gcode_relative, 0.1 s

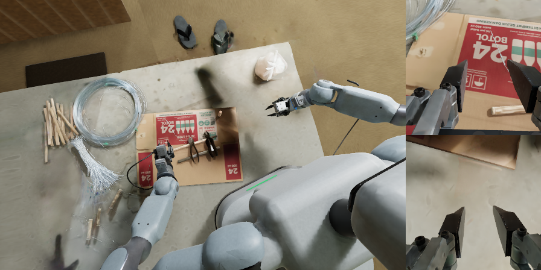R 328 -222 147, 19 48 -86, 98 -14 14, 31. L 430 331 150, 72 -17 -68, -23 -97 0, 41. Camera 214 216 1262, 14 -7 -99, -46 -89 0

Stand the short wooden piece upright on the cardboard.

T1 G91 G1 X0.0 Y0.0 Z0.0 A0.0 B0.0 C0.0 S32.2
T2 G91 G1 X1.1 Y16.2 Z1.5 A0.6 B0.5 C0.1 S41.7
